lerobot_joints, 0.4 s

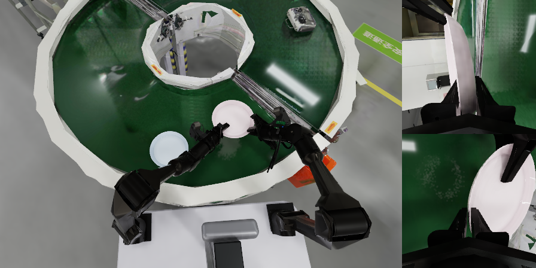R joints 3 85 -58 32 46 33, 344 -185 155, 42 41 -81, 60 55 58, 5. L joints -48 112 -55 0 -37 -89, 378 -93 136, 68 -68 -27, -17 21 -96, 13. Camera 25 31 921, 38 -2 -93, -5 -100 0
{"right_j1.pos": 3.5, "right_j2.pos": 84.5, "right_j3.pos": -57.6, "right_j4.pos": 32.3, "right_j5.pos": 45.6, "right_j6.pos": 33.1, "right_grip.pos": 6, "left_j1.pos": -48.4, "left_j2.pos": 112.3, "left_j3.pos": -55.4, "left_j4.pos": -0.4, "left_j5.pos": -37.2, "left_j6.pos": -88.7, "left_grip.pos": 15}

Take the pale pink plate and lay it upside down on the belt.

{"right_j1.pos": 3.4, "right_j2.pos": 84.2, "right_j3.pos": -57.6, "right_j4.pos": 32.1, "right_j5.pos": 45.8, "right_j6.pos": 33.0, "right_grip.pos": 0, "left_j1.pos": -48.6, "left_j2.pos": 111.0, "left_j3.pos": -54.8, "left_j4.pos": -1.2, "left_j5.pos": -36.5, "left_j6.pos": -86.9, "left_grip.pos": 1}
